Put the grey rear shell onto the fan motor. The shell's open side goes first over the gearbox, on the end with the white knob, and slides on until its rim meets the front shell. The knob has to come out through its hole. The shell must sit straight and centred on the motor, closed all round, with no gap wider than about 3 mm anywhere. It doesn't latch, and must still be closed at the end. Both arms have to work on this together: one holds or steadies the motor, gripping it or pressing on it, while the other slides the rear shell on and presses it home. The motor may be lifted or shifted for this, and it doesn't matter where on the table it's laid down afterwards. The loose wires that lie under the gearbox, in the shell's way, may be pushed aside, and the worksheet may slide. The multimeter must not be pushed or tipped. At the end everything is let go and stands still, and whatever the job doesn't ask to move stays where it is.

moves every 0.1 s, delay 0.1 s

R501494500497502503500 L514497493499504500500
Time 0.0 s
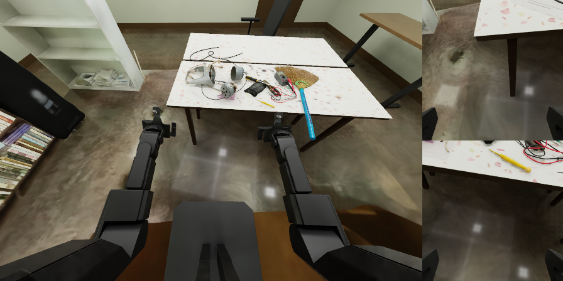C559 R572630346512555583599483496100e575604229 L435626350494552585599514498099e426604232

R503487500495505506500 L526494487498508500500
R504478503497506507500 L536493482498510500500
R500477506500504505500 L526496486498507500500
R499480505499504505500 L527495487499507499500
R500482502496505507500 L531493485498509499500
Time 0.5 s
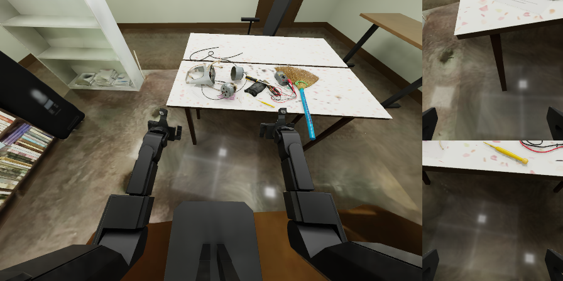C559 R574627345513563576599490492100e574605231 L445624345503555583598515487099e427605229

R501477504497506508500 L538494480497510499500
R500479506500504506500 L528495486499507498500
R500481504499504506500 L528494486499507498500
R501483501496505507500 L531495483497509499500
R501477504497506508500 L539493480497511499500
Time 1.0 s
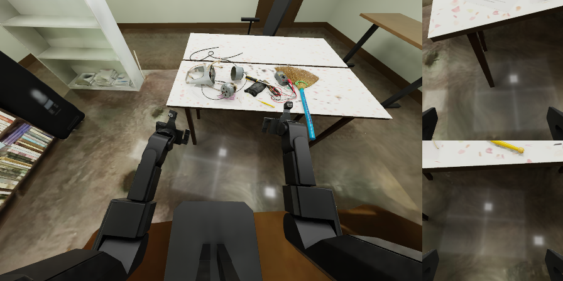C559 R575622344511571569599500484100e572605234 L458622339514559579596514474099e427605227

R500480505499504505500 L529494486499507498500
R500481504499504505500 L528494487499507498500
R500483501496505507500 L532495483497509499500
R500478504497505508500 L539494480497510498500
R500480505499503505500 L528494485499507498500
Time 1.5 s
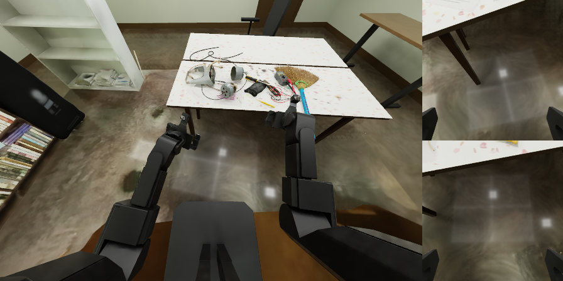C559 R576615344509578562597508476100e570604240 L472620332524563574591512460099e429605226

R501483503498504505500 L527495485498507498500
R501484501496505507500 L530495483497509499500
R501478504497506508500 L539493480498511498500
R500481504499504505500 L529494485498507498500
R499489503501502502500 L527495485498507498500
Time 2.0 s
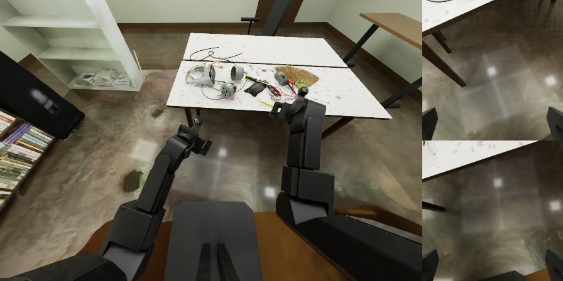C559 R576608345505583555593516468100e569602247 L485618325534565567584510447099e432606226

R499496500 L532494483497509498500
R499498500e505498500 L538492480497510498500
R499498500e506498500 L528492487499507498500
R499498500 L527492487499507498500
R501497500 L530493484497509499500
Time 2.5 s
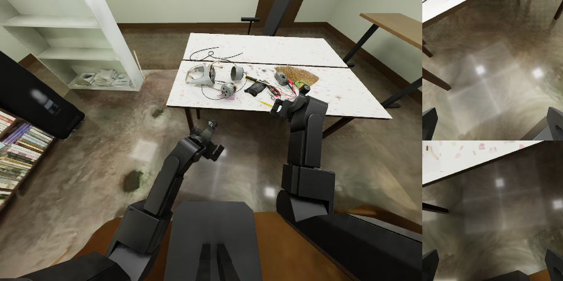C559 R576607345505583556593517466100e570602248 L498616318543568559577506437099e436607226

R501498500 L538490483498510498500
L529490489500507498500
L522491492500506498500
L519491493499505499500
Re509498500 L520490494500505498500
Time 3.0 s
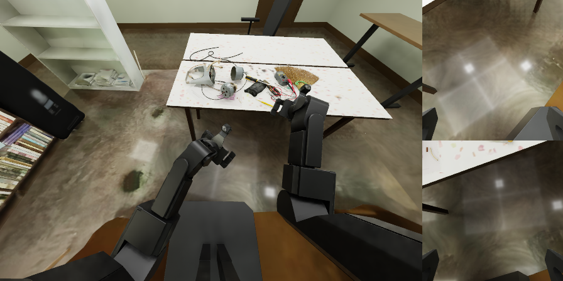C559 R577606345505583556593517466100e570602248 L509616310549571550569502428099e440607227

Re509497500 L519489496501505498500e500499512
R502499500 L513492497500504499500e497498512
L510493499501504500500
L506495499
L507495498500502499500
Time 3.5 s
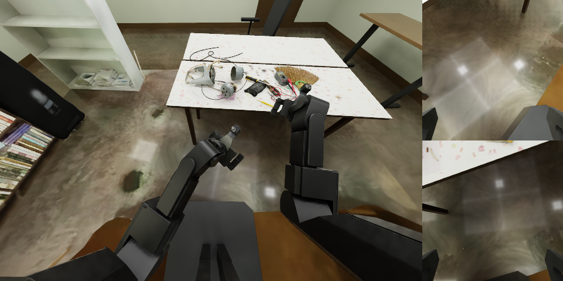C559 R577606345505583556593517466100e573601248 L516613307554571546565500424099e442607230

L509495498500503499500
Re509497500 L509495498500503499500e497498510
Re510497500 L508494500e496498511
R502499500 L504495501
R502499500 L499498502
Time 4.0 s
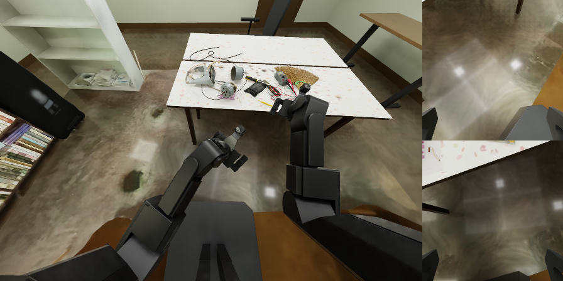C559 R576606346505583556593517467100e574601248 L520612305556571544562499422099e442607232

L499499502
L499499502
L499498502
L499498501
L500499501
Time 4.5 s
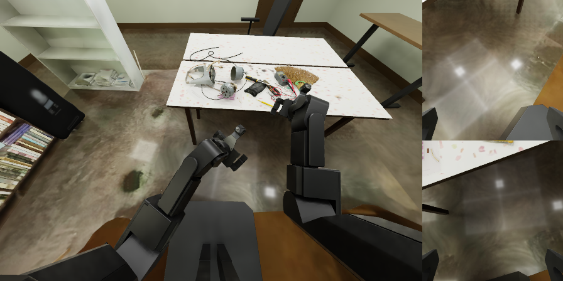C559 R576606346505583556593517466100e575601249 L520612306556571544562499422099e441607233

L501499500
L500499500
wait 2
B505501500
B510501500
B515502500
B519503500
B520503500
B521504500
B521504500
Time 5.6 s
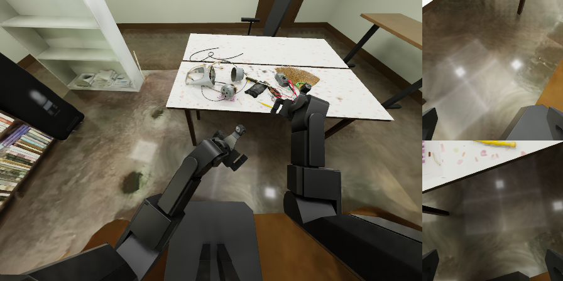C560 R582609349504583556593517468100e582603252 L526615309555571544563500422099e448610235

B521504500
B521504500
B520504500
B520504500
B520504500
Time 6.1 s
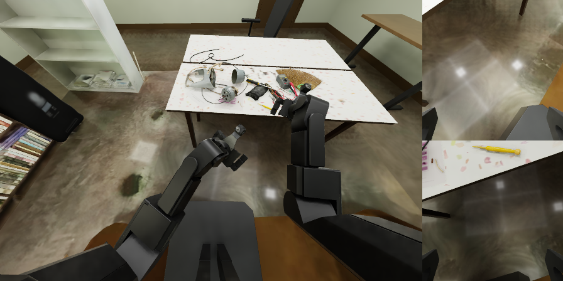C560 R583608347504583556593517468100e583603249 L527615306555571544563500422099e449610232

B520504500
B521504500
B521504500
B521504500
B521504500
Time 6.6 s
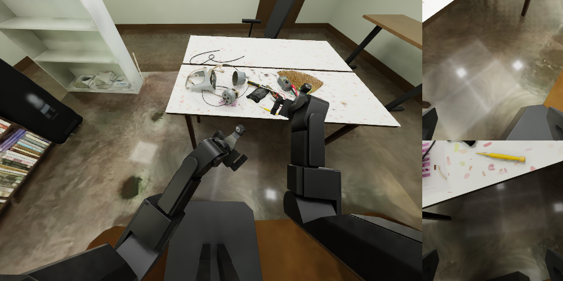C559 R578609349505583556593517467100e577604252 L522616309556571544562500422099e444611236

B520504500
B520504500
B520504500
B520504500
B520504500
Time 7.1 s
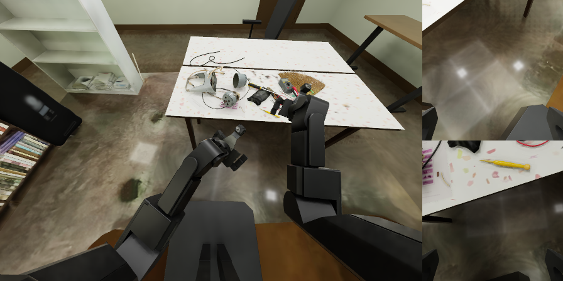C560 R581608351504583556593517468100e581603253 L524614310555571544563500423099e447609236

B521504500
B521504500
B521504500
B521504500
B520504500
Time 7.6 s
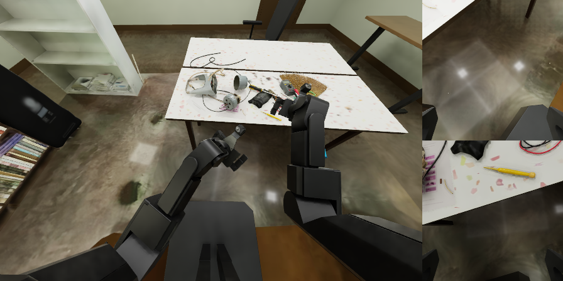C560 R580607349504583556593517468100e580602251 L524614308555571544563500422099e447609234

B520504500
B520504500
B520504500
B521504500
B521504500
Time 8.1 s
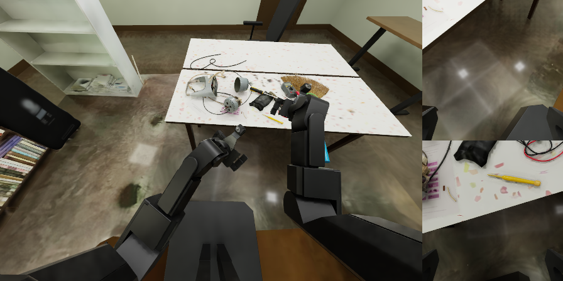C559 R582607349505583556593517467100e580602252 L525613309556571544562500422099e447608236

B521504500
B521504500
B520504500
B520504500
B520504500
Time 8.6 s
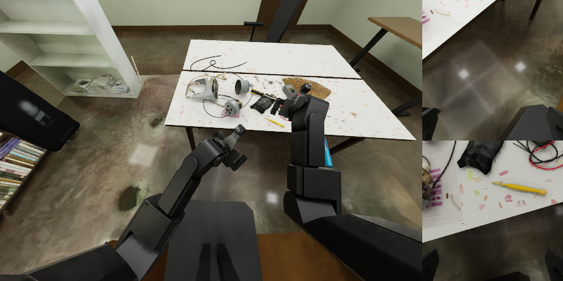C560 R578607352505583556593517467100e577602255 L522613312556571544562500422099e443609239

B520504500
B521504500
B521504500
B521504500
B521504500
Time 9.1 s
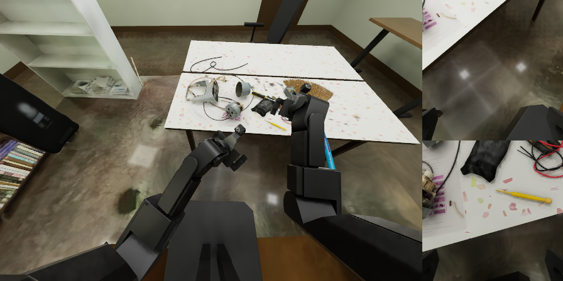C560 R583608347504583556593517467100e582603250 L526615307555571544563500422099e449610234

B520504500
B520504500
B520504500
B520504500
B521504500
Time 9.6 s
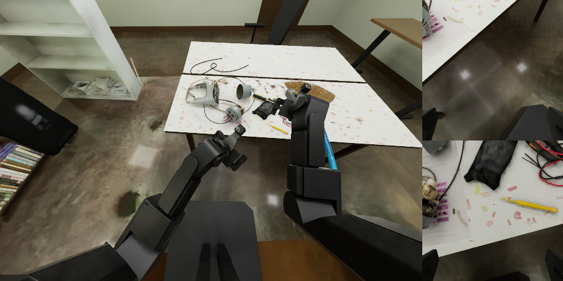C560 R581609348505583556593517467100e580604251 L524616308556571544562500422099e446611235

B521504500
B521504500
B521504500
B520504500
B520504500
